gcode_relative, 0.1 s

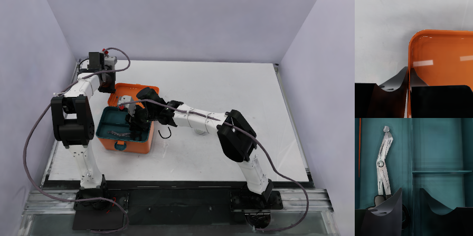R 283 203 120, 10 81 -57, 99 -12 0, 20. L 483 311 103, 58 -10 -81, -9 -99 6, 2. Camera -185 39 940, 52 -3 -85, -1 -100 3

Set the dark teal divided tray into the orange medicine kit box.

T1 G91 G1 X-0.5 Y-1.2 Z1.9 A-0.3 B0.3 C0.0 S20.3
T2 G91 G1 X0.0 Y-0.5 Z0.1 A0.0 B0.0 C0.0 S0.0
